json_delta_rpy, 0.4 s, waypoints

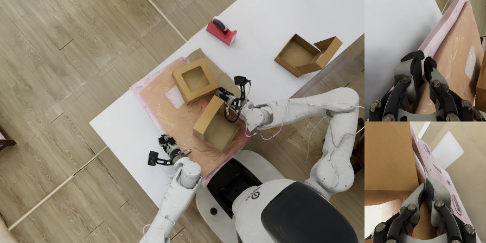R 514 -223 154, 87 10 -48, -35 -55 -76, 0. L 522 112 153, 83 -8 -55, 41 -57 71, 0. Camera 422 77 1420, 8 -6 -100, -67 -74 0

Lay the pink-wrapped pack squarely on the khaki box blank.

{"right": {"position": {"x": -1.0, "y": 19.0, "z": 18.2}, "rotation": {"roll": 2.1, "pitch": -1.9, "yaw": 3.2}}, "left": {"position": {"x": -5.8, "y": -33.1, "z": 15.0}, "rotation": {"roll": -2.9, "pitch": -0.9, "yaw": -2.7}}}
